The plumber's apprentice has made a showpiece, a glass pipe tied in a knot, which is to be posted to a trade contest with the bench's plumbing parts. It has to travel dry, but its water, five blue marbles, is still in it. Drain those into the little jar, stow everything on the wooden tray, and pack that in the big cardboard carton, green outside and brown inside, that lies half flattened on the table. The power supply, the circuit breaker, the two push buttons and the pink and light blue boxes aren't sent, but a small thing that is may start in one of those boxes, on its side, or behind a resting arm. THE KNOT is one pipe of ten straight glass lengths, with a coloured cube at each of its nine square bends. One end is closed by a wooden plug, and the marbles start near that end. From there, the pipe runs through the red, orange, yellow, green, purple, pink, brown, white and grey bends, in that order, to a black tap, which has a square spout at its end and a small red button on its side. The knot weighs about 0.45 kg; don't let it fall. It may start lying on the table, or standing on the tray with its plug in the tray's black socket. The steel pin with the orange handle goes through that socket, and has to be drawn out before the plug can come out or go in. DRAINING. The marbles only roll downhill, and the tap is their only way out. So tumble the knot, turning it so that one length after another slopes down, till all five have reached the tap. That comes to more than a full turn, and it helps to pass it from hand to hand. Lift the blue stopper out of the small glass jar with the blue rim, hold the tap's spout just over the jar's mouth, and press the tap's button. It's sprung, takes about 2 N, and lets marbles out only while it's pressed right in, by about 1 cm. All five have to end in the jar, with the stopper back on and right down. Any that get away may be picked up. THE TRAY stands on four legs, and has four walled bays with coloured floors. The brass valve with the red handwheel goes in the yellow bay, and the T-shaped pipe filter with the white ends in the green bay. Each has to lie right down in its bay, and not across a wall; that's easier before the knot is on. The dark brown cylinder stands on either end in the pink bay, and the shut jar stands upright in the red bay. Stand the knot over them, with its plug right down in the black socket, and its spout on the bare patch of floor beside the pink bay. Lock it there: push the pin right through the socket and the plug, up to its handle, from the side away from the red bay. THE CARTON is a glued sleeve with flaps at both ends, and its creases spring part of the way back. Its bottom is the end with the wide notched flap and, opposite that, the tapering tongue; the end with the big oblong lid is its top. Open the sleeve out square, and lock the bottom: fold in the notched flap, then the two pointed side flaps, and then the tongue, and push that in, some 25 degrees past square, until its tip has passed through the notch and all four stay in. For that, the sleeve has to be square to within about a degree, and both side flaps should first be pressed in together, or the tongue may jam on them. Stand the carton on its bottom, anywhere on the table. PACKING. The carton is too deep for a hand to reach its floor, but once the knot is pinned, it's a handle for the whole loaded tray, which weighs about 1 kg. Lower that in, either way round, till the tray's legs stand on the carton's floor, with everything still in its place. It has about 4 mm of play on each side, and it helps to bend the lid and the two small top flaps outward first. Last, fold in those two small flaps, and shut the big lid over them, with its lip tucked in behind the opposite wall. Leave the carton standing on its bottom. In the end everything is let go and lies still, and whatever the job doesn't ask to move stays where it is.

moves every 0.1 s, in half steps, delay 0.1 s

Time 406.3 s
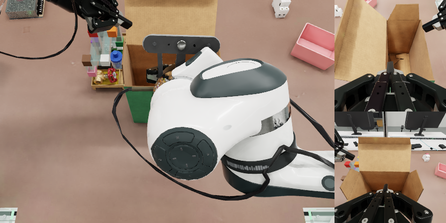C567 R511631337502566575600500497000e613539253 L481625356572569498498500400000e378538259

R583498530508498500500 L525526449500500516500
R567500527508498500500 L523528442500500516500
R557502527508498500500 L519528442500500516500
R546496521508498502500 L511518456500498510500
